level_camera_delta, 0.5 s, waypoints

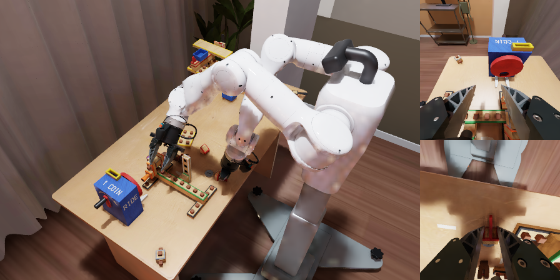R 51 1012 795, -25 96 11, -41 0 -91, 23. L -191 877 741, -40 70 -59, -83 0 56, 48. Camera 1036, 0 71 70, 100 0 0

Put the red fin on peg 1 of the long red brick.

R499507500499500499477 L500500500500500500501
